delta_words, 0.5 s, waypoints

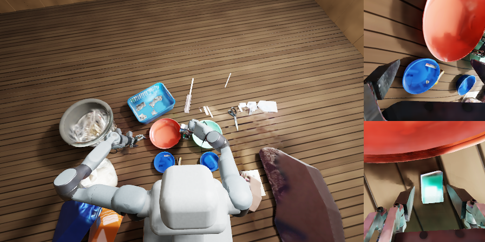R 17 1500 500, -21 98 3, 18 1 98, 52. L -328 1279 381, 44 87 20, 75 -49 45, 101. Camera 1517, -1 92 40, 100 1 0

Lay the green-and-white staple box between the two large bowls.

R right 11 up 103 near 3 cw 1 open 1 L right 0 open 1
